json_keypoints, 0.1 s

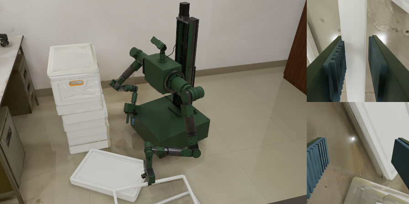R 346 -62 262, 46 46 -76, 82 11 56, 58. L 474 456 129, 0 -1 -100, -28 -96 1, 20. Base. Head -9 49. Camera 1103 1532 1666, -43 -70 -56, -85 52 0
{"right": {"points": [290.6, -116.5, 352.8, 314.2, -66.0, 239.5, 378.4, -57.7, 283.8]}, "left": {"points": [474.2, 457.3, 248.8, 468.5, 437.1, 129.0, 479.6, 475.0, 128.6]}, "base": [0.0, 0.0, 0.000], "head": [-0.149, 0.852]}

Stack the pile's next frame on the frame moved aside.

{"right": {"points": [290.6, -116.4, 352.9, 314.6, -65.9, 239.9, 377.9, -57.7, 283.5]}, "left": {"points": [469.0, 510.8, 243.9, 467.0, 499.9, 124.0, 471.3, 519.4, 123.8]}, "base": [0.0, 0.0, -0.001], "head": [-0.148, 0.849]}
